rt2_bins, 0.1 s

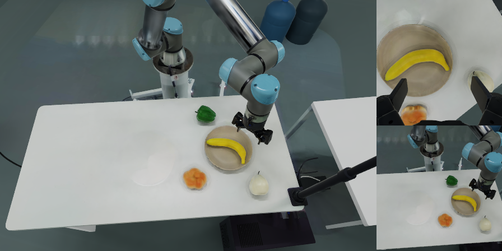R 452 -502 175, 10 -2 -100, 89 -44 10, 88. Camera 297 -934 970, -10 47 -88, 97 23 2

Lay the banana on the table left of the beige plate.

0 127 128 125 129 128 120 1
